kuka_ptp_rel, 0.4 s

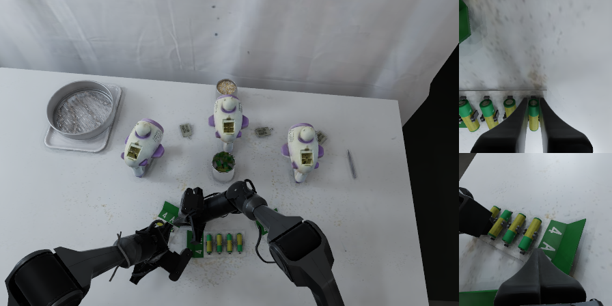R joints 39 138 -86 73 49 -107, 293 128 13, -19 75 -63, 98 10 -19, 0. L joints -43 96 -37 16 37 60, 194 180 16, 7 16 -98, -92 39 0, 12. Camera 14 -20 1003, 46 2 -89, 9 -100 2

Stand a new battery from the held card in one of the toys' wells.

L: PTP_REL {A1 3.86, A2 -12.40, A3 1.71, A4 -2.42, A5 1.66, A6 -1.98}
L: GRIP(0.0)
